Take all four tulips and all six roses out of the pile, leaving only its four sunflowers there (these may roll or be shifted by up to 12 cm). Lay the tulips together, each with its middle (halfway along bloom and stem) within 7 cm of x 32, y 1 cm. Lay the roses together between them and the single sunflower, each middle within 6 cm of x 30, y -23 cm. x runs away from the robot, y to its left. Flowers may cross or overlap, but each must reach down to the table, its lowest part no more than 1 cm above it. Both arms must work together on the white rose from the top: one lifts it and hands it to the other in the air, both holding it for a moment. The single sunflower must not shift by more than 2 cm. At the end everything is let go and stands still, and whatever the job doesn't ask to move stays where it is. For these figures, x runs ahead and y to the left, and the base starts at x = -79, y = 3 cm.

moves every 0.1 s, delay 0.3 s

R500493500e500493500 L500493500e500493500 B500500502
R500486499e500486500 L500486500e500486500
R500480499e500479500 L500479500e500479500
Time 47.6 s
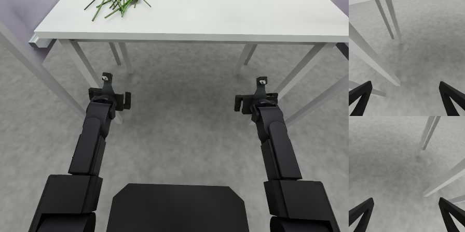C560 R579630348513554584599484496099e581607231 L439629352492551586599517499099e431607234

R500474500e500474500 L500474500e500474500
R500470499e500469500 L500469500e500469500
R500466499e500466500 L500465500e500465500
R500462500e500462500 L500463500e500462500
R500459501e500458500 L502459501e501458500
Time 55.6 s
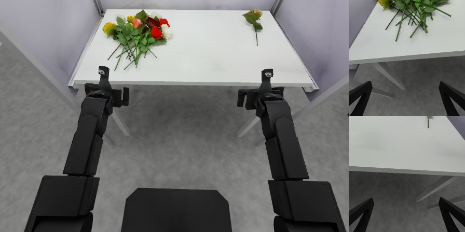C560 R577619345513554583599484495099e581604229 L438619348493552585599516499099e428604231

R501480500e491449497 L499476502e508448498
R501483500e491452497 L499480502e508451498
R500484499e492454497 L499482501e508454498
R500484499e492457497 L498482500e507457498
R499484499e492460497 L498482500e506460499
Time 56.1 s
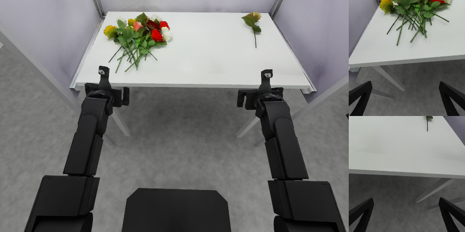C560 R578622348512553584599484496099e583606231 L440622351493551586599516499099e429606233

R498485499e492463497 L500483500e506463499
R498485499e493466498 L501484500e506466499
R500484499e494468498 L502483500e506469499
R502483499e496471498 L502483500e505471499
R501484499e497474498 L501483500e504474499
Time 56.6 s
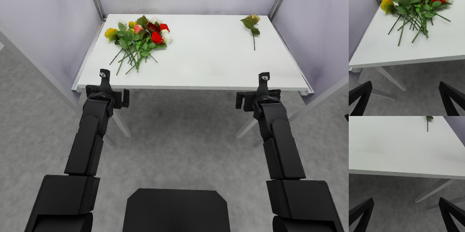C560 R582623350512553584599484496099e585603233 L442622353492551586598517499099e433604236

R500485499e498476499 L500484500e502476500
R500485498e499479499 L500484500e501479500
R500485499e499482499 L501484500e501482500
R500487499e499485499 L501486500e501485500
R500490499e499488499 L501489501e501488500
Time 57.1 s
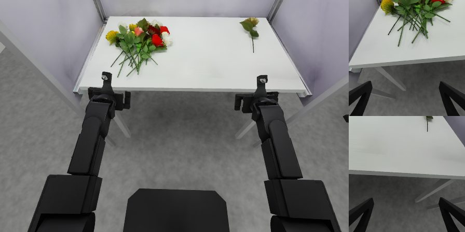C560 R577627351512554583599484496099e580606233 L438627354492552585599517499099e429606236

R500493499e499491499 L501492501e501491500
R500496499 L501495500
L501497500
L501498501
hold
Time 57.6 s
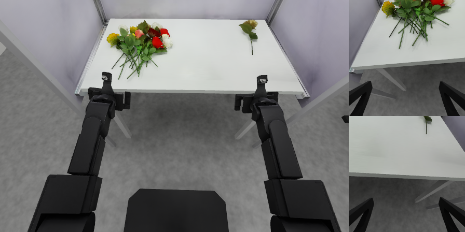C560 R582628349513554583599484495099e584607232 L443628353493552585599517498099e434607236

R496500495500498500460 L499499495500498499460
R492499491499496500460 L497499490500496498460
R484495481498491501460 L493500477498492497460
R477491475499486502473 L490500466497488496460
R473487464498481501488 L485497453497484494472
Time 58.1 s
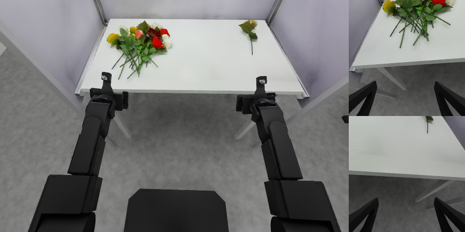C560 R581630348511555583599483498064e585606229 L442628353491552585599516501064e435607233

R467487457497477501500 L482495446496481492488
R461483453498475501500 L478492440496478492500
R457485450497474502500 L477492438496476492500
R458485451497474502500 L478491437496476492500
R461486452496475501500 L477492437496476492500
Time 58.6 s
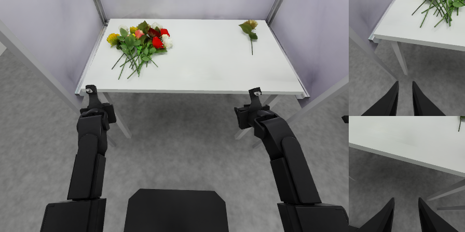C560 R564627329480561577595491531036e591604217 L432629329472563572595507531020e444609218

R467488461497479501500 L475491437496476492500e511493467
R473490468499483501500 L475492436495476492500e504491469
R481494477499488501500 L476492440495479494500
R488496483499492500500 L474491443496479495500
R495497491499495500500 L481493453497482495500
